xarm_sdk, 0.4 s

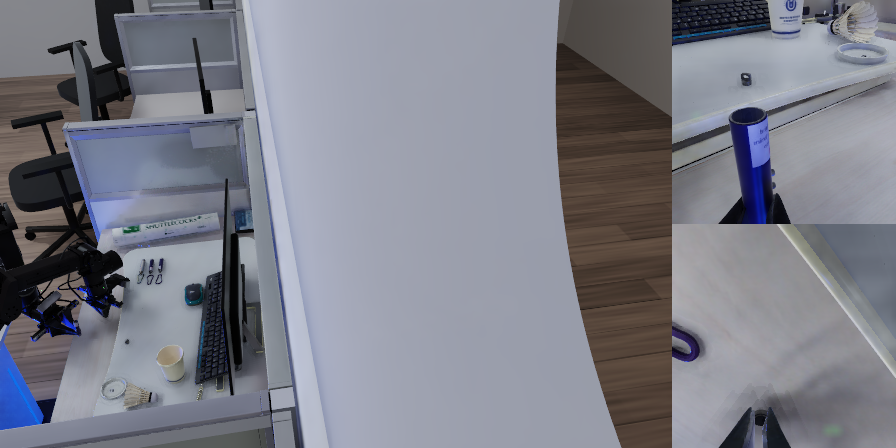R 342 49 21, -2 -2 -100, 80 -60 0, 7. L 291 -58 70, 83 -53 -17, -54 -84 0, 11. Camera 874 -1278 1305, 13 79 -60, 99 -16 0
right.set_servo_cartesian([342.3, 48.8, 20.6, -179.8, 1.7, 53.2])
right.set_gripper_position(68)
left.set_servo_cartesian([290.8, -57.7, 70.1, 179.5, -80.0, -32.4])
left.set_gripper_position(112)

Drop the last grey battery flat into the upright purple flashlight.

right.set_servo_cartesian([339.2, 33.0, 77.7, -179.6, 1.7, 50.7])
right.set_gripper_position(0)
left.set_servo_cartesian([290.7, -57.7, 70.1, 179.6, -80.0, -32.5])
left.set_gripper_position(0)
